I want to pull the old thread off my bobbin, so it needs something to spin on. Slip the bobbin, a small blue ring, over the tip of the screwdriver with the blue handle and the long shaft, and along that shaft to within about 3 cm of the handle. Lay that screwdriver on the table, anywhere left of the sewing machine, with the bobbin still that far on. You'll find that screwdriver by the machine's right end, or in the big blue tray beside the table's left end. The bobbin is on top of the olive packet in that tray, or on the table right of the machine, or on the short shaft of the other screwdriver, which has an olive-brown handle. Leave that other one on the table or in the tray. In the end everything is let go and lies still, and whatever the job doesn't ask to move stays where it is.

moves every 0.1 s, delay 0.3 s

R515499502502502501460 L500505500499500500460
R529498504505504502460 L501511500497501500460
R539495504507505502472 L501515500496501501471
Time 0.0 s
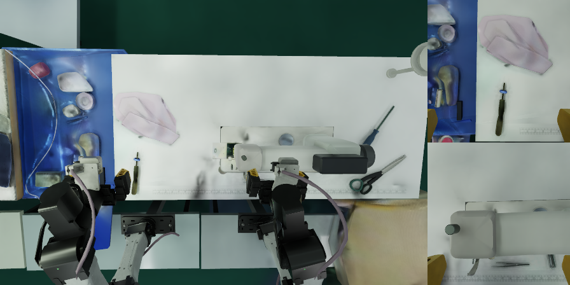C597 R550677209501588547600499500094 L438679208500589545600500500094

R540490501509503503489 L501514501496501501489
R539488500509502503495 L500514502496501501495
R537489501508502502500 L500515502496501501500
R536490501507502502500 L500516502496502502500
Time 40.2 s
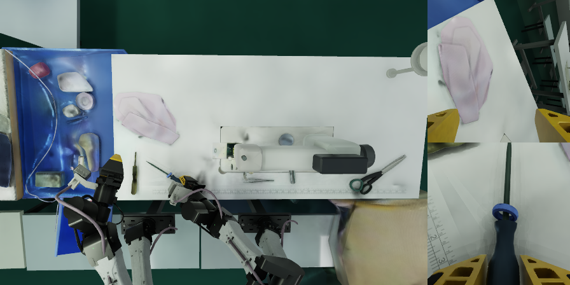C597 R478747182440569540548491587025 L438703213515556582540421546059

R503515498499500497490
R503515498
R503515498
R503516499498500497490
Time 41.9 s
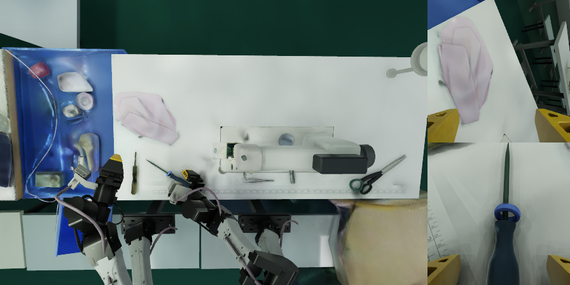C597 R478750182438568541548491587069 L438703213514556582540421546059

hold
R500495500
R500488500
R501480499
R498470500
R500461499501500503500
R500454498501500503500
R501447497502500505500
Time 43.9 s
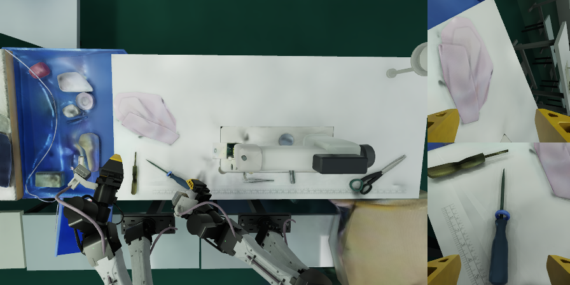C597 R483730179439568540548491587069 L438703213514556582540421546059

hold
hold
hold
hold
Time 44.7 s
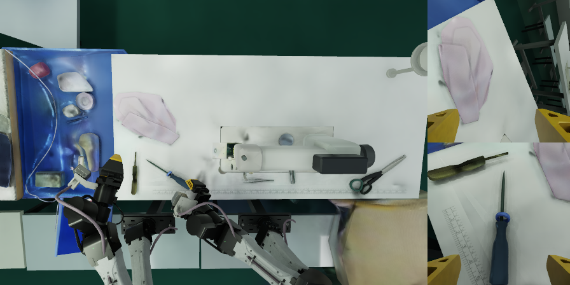C597 R483730179439568541548491587069 L438703213514556582540421546059

hold
hold
hold
hold
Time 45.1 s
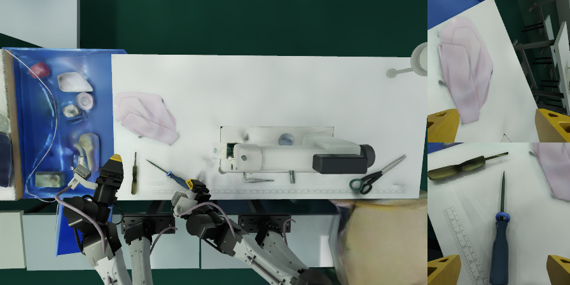C597 R483730179439568541548491587069 L438703213514556582540421546059

hold
hold
hold
hold
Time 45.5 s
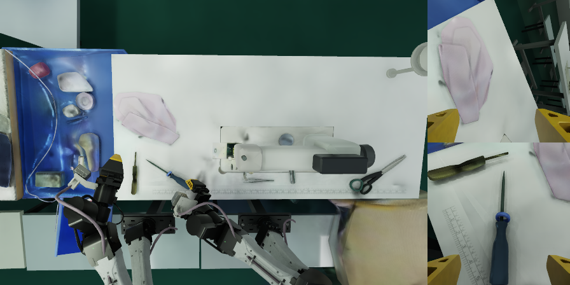C597 R483730179439568541548491587069 L438703213514556582540421546059

done
